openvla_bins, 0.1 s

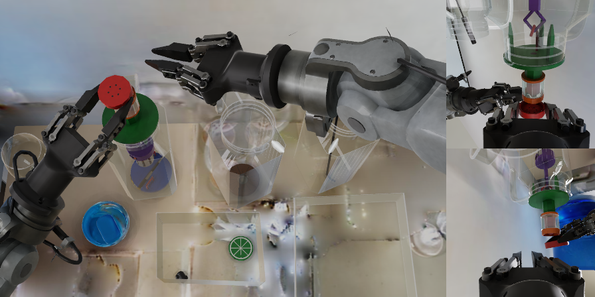R -90 -121 707, -85 -22 47, -41 83 -37, 19. L -143 -73 715, 63 -76 -12, -72 -64 28, 43. Camera 962, 0 -40 -92

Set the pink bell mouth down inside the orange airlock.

128 128 128 128 128 128 56 129 127 131 128 128 128 85
